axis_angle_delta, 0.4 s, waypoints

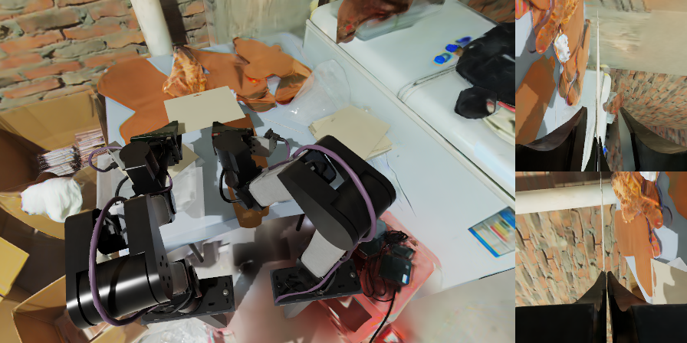R 384 43 168, 99 0 -15, -15 -1 -99, 1. L 377 155 174, 99 -1 -14, 14 0 99, 33. Camera -118 1 717, 53 -6 -84, -13 -99 0

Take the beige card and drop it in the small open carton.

right position: 0.0 0.0 0.0; rotation: 0.51 -0.40 0.76 0.3; gripper: 0.0
left position: 0.1 -0.2 -0.4; rotation: -0.59 0.81 -0.03 0.6; gripper: 0.0
